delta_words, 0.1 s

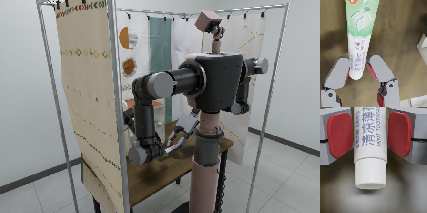R 78 753 1213, -55 76 -34, -53 0 85, 25. L -19 706 1147, 24 83 50, -64 -26 73, 106. Camera 805, 0 34 94, 100 0 0

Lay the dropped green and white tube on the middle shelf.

R right 0 close 1 L left 3 down 1 near 2 tipnear 1 tipleft 1
